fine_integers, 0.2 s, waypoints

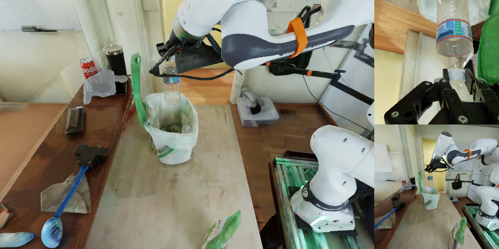R 577 -211 432, 41 -57 -72, 82 57 1, 29. Camera 439 406 726, 10 -71 -69, -99 -14 0
57678,-21081,43192,11228,21384,-4422,2911

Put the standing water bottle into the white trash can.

58604,-23020,44899,11266,21258,-4581,0
